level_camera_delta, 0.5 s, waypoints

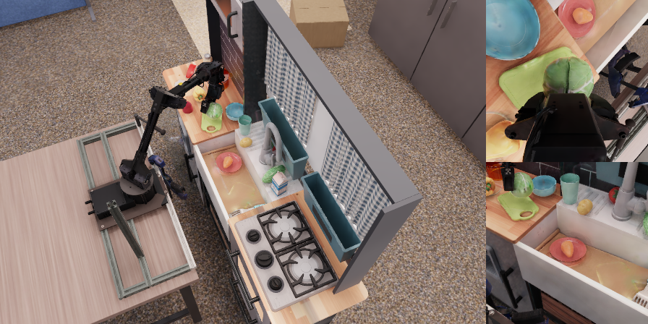R -132 1144 982, -25 88 -40, -27 -46 -84, 53. Camera 1214, 0 84 55, 100 1 0

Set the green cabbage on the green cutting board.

R490515518499499500496
